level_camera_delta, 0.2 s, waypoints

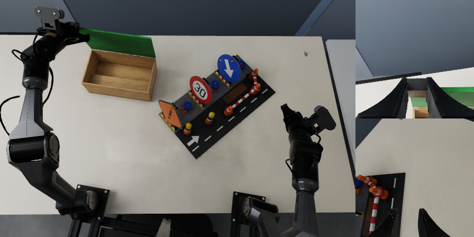R 410 765 251, 28 68 68, 61 42 -67, 21. L -348 685 546, 13 50 86, 99 0 -15, 20. Camera 970, 1 95 30, 100 -1 0

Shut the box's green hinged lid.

R501501499499500501499 L493514461500501501495
